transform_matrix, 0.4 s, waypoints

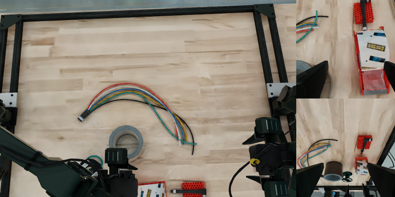R -179 -268 192, 1 48 -88, -100 2 -1, 79. L -223 33 129, 7 -62 -78, -99 5 -13, 68. Camera -234 -5 953, 29 -1 -96, -4 -100 0
right matrix: -0.013 -1.000 0.013 -0.179 -0.876 0.017 0.482 -0.268 -0.483 -0.005 -0.876 0.192; gripper: 0.079
left matrix: -0.116 -0.991 0.071 -0.223 -0.783 0.047 -0.620 0.033 0.611 -0.127 -0.782 0.129; gripper: 0.068

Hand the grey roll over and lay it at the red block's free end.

right matrix: -0.012 -1.000 0.014 -0.179 -0.876 0.017 0.483 -0.268 -0.483 -0.006 -0.876 0.192
left matrix: -0.241 -0.970 -0.002 -0.155 -0.950 0.237 -0.202 0.061 0.196 -0.047 -0.979 0.107; gripper: 0.067
